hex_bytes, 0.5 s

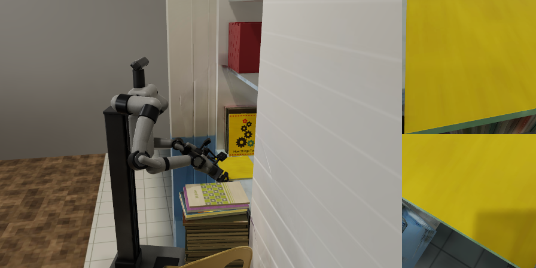R 109 865 1714, 53 62 57, 65 13 -75, 90. L 81 869 1922, 90 42 -6, -5 -5 -100, 90. Camera 883, 0 34 94, 100 0 0

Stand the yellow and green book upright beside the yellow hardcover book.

7EF82B7CB8008008000007FE7C47D180981180C002
